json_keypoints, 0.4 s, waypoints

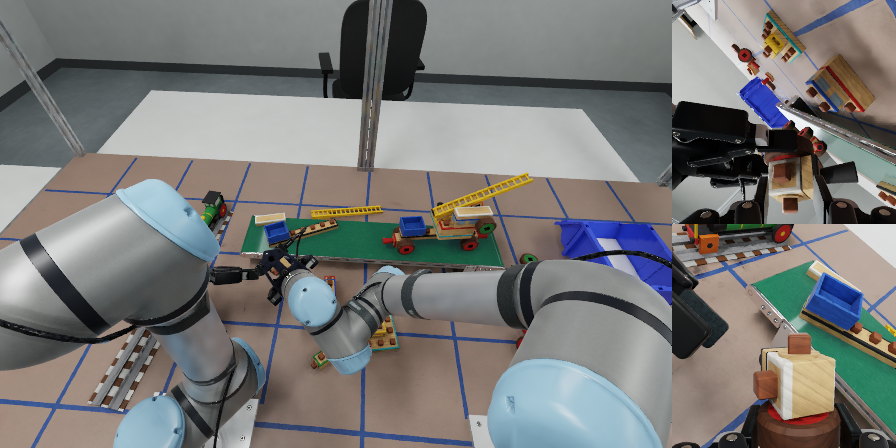R 378 199 162, 64 29 -71, 67 -66 34, 51. L 360 281 178, 22 -96 -19, 64 29 -71, 34. Camera -110 57 897, 67 3 -74, 6 -100 1
{"right": {"points": [300.9, 163.5, 247.3, 354.0, 222.1, 150.2, 402.1, 175.2, 174.5]}, "left": {"points": [333.8, 395.3, 201.7, 377.4, 288.4, 159.1, 342.8, 272.7, 197.5]}}

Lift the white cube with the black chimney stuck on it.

{"right": {"points": [301.8, 162.5, 247.7, 368.7, 207.8, 157.6, 389.4, 187.4, 168.1]}, "left": {"points": [338.5, 381.6, 199.3, 384.7, 275.9, 153.2, 343.6, 257.5, 198.7]}}
